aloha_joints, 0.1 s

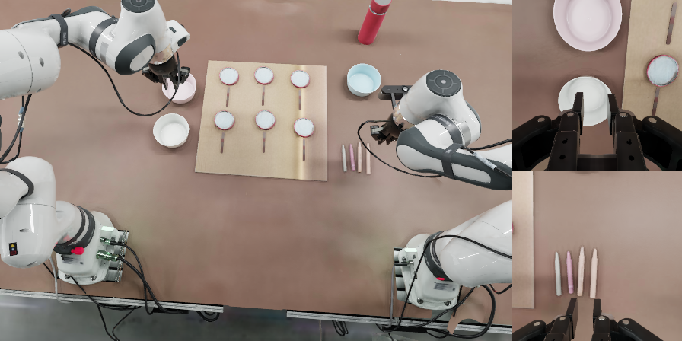R joints 37 -28 -10 -164 -8 140 30, 312 -358 177, 6 1 -100, 8 -100 0, 19. L joints -79 -4 49 -135 6 132 -35, 435 290 202, 1 0 -100, 2 -100 0, 24. Camera -150 0 1206, 31 2 -95, 7 -100 1
[-1.371, -0.074, 0.850, -2.357, 0.102, 2.311, -0.613, 0.28, 0.644, -0.484, -0.170, -2.866, -0.134, 2.444, 0.520, 0.22]

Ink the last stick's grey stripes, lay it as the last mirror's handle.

[-1.371, -0.074, 0.850, -2.357, 0.102, 2.311, -0.613, 0.28, 0.645, -0.476, -0.168, -2.860, -0.135, 2.448, 0.522, 0.22]
